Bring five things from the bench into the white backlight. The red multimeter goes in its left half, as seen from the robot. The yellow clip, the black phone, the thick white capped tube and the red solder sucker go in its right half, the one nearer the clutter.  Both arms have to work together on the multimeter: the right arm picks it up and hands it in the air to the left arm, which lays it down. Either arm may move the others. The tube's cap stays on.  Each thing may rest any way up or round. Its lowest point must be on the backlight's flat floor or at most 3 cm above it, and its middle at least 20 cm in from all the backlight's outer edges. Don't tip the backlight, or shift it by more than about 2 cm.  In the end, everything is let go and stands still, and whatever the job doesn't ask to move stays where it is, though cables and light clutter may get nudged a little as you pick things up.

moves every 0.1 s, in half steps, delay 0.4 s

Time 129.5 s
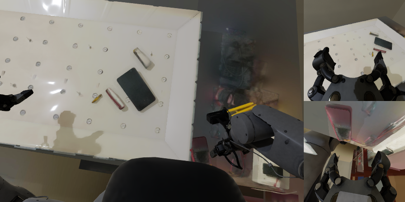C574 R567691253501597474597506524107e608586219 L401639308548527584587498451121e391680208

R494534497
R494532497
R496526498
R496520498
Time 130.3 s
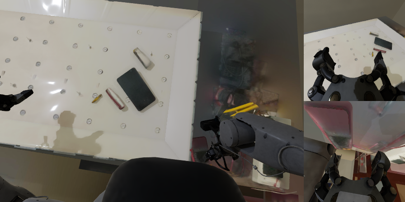C574 R565706249499595470597507521107e608593229 L401639308548527584587498451121e391680208

R498510500
R498512500
R498508500
hold
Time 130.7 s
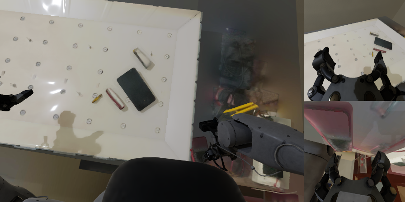C574 R564709249499595470597507521107e608594231 L401639308548527584587498451121e391680208

hold
hold
hold
hold
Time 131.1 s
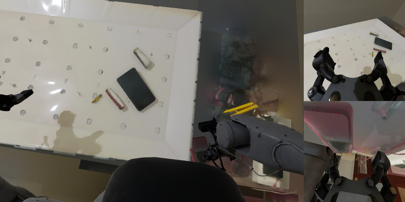C574 R564710248500595470597507521107e607595232 L401639308548527584587498451121e391680208

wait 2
R482506498
R465514495
R461518490498500500500
R465516488
R475512490
R481512492
R485514493
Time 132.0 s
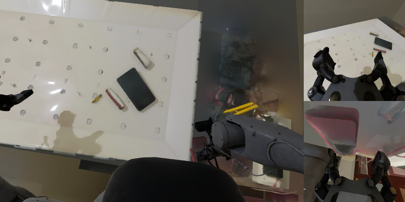C574 R559713248500596470598507520107e605597235 L401639308548527584587498451121e391680208

R487512495
R494506497
R494506499
R494508499
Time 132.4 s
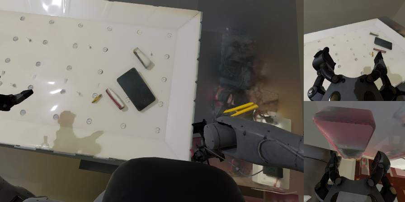C574 R554715247500595470598507521107e603599239 L401639308548527584587498451121e391680208

R492508497
R492508497
R492508497
R496504496
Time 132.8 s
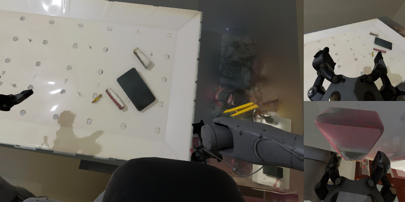C574 R553717247500595470598507521107e602601241 L401639308548527584587498451121e391680208

hold
hold
R500500498498500500491
R500500498498500500491
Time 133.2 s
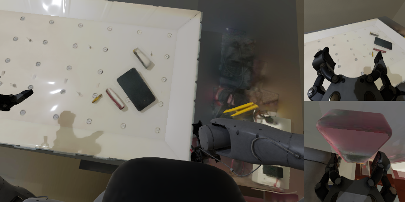C574 R552718247500595470598507521107e602602242 L401639308548527584587498451121e391680208

R500500500498500500482
R500500498500500500482
R500500498500500500482
R500500498500500500482
R500500498498500500482
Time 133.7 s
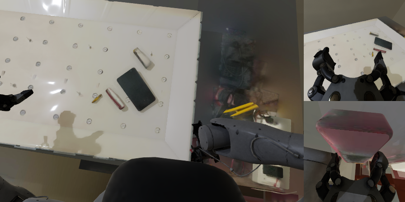C574 R552718247500595469598507521095e602602242 L401639308548527584587498451121e391680208

R500500498498500500491
R500500498500500500491
R500500498500500500491
hold
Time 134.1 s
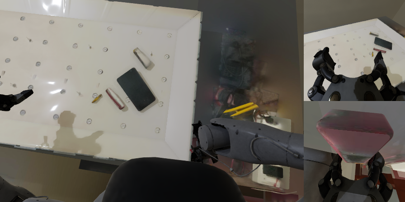C574 R552718247500595469598507521084e602602242 L401639308548527584587498451121e391680208

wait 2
R516490494
R531478493
R542466494500508500490
R542458496502514500490
R538446496504518502490
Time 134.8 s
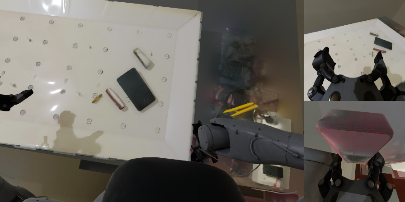C574 R553718246500595469597507521084e603601240 L401639308548527584587498451121e391680208

R536438498508522501490
R524424502510518501490
R512414501510512501490
R504446504506506501490
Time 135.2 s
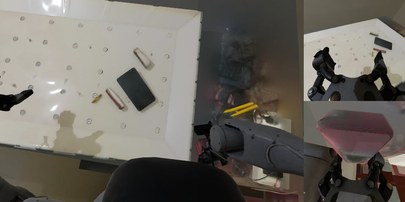C574 R561710244498595470599507514084e608596230 L401639308548527584587498451121e391680208

R500482504e510502479
Re508508495
hold
hold
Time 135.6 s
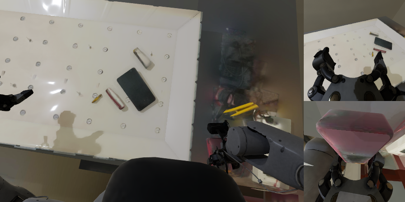C574 R564696245495597476600507505084e613591216 L401639308548527584587498451121e391680208

hold
R502474518501502514490 L522504500489506493493
R501448534503504526490 L544506502480510486493
R504450540506506523490 L542508502483510488495e464462478
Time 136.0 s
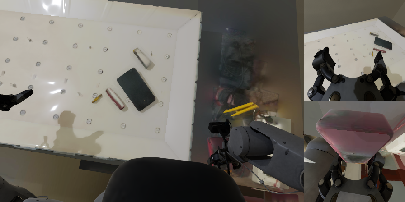C574 R564696244494597475600507505084e615591213 L401639308548527584587498451121e390679208

R498452538505506526490 L548510501481512488500e457452470
R490446539503506534490 L554516501472512485500
R493460533504506524490 L540512502481510490500
R485462532504504524490 L542510502481510490500e469458491
R472452537503504532490 L554510501474512483500e461446492
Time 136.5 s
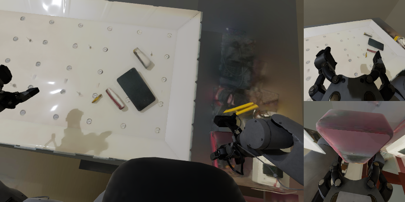C574 R563686250477594476597525503084e619594207 L410639308557531576582482446114e386674207

R481464532502504524490 L538512500481510490500
R475470529502504524490 L538512502483510490500
R459462532503504530490 L553508503476512484500
R469470529502504524490 L540506502483510488500e479462506
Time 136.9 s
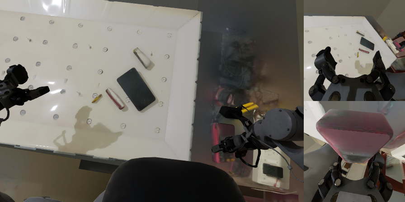C574 R560677257457588480590544501084e621598204 L420640308566536566575464444114e380667206

R465476528502502522490 L538506502485508489500e479460506
R449472531503504528490e494502525 L546512501476510486500
R455476529502504524490 L542510500481510488500
R454480527502502522490 L538508502483510488500
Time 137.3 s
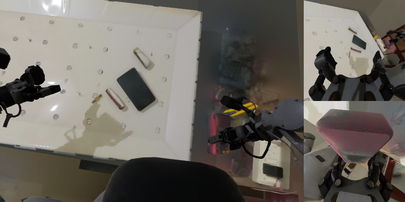C574 R554671263442579482581559499084e622600206 L429641308574537556567451444114e375660208

R443478530503502526490 L547506503480510486500
R442482526503502526490 L543506504481510488500
R442484526501504526490 L544506502481510488500
R438480526501504528490 L547506503478510486500
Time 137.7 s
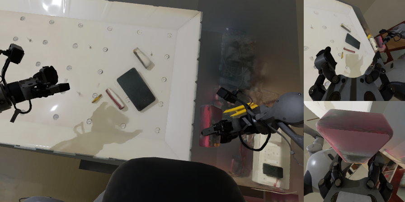C574 R544666268428568485569573499084e622601210 L438643308581537545557437448114e372653211

R446484524502502524490 L542508502481510488500
R444484524502502524490 L542508502481510488500
R439480528501504528490 L546508501478510486500
R444484524500502524490 L540510502481510488500
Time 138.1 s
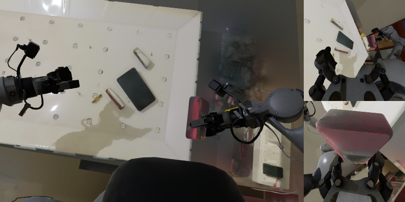C574 R532661274416552488553585499084e620603216 L447644309588534534546424455114e370646216

R444486524502502524490 L540510502481510488500
R436480527503504528490 L547510503479510488500
R444484522501502526490 L536520502479508494500
R444484522501502526490 L538532502474508497500
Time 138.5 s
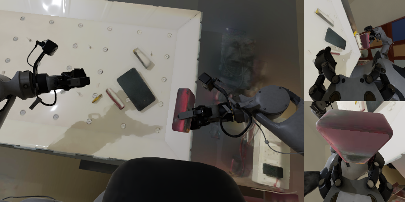C574 R520657279407537490537593499084e618606224 L457644309593528522534414463114e369631223

R439480528501504528490 L546520501475510486500
R442484522500502524490 L544514500481512488500
R446486522502502522490 L540516500481510490500
R448484521502502524490 L540512502481510490500
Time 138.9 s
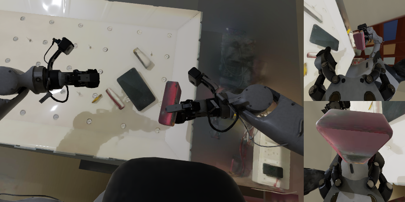C574 R509653285402518493518598500084e615610232 L465645309597521513523406474114e374607234

R452484519500502522490e476534537 L536510500483508492500
R461490514500502516490 L528508499487506493500
R479492508501500510490 L526506499489506491500
R492496503 L524506502489506493500
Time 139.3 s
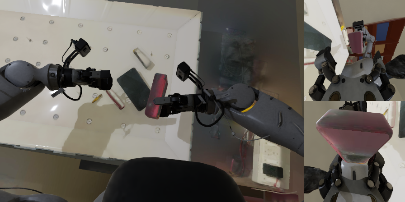C574 R498649289400501495501600502084e610614240 L474646309599512503512402486114e380603245

R498496502 L520506500491506495500
R498496500 L516504500493504495500
R498496500 L514504501494504497500
R498496500 L512504499494504497500
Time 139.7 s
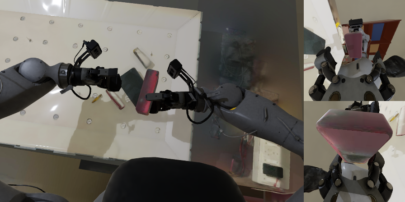C574 R493649291400494496494600502084e607618244 L480647310600506498506400494114e384603252

R498496500 L512502501496502496500
R500496500e496488500 L512502501496502496500
Re496486500 L512500499496504496500
L508502499
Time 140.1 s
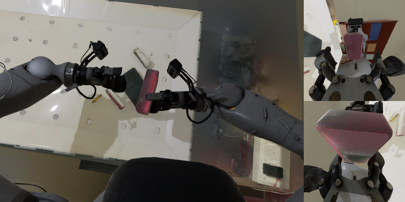C574 R493649291400494496494600502084e607618244 L482647310600503495503400498114e386605255

hold
hold
hold
hold
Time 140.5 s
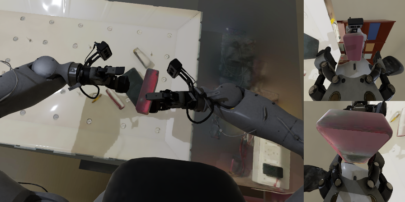C574 R493648291400493496493600502084e606617244 L484648310600501493501400501114e388605257

L528500497
L550500497
L554500493
L544502496
L530502497
L524500496
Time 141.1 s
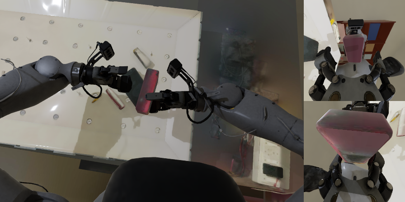C574 R493648291400493496493600502084e606617244 L489647310600501494501400501114e390605259

L522500498
L520500498
L516500498
L514500499
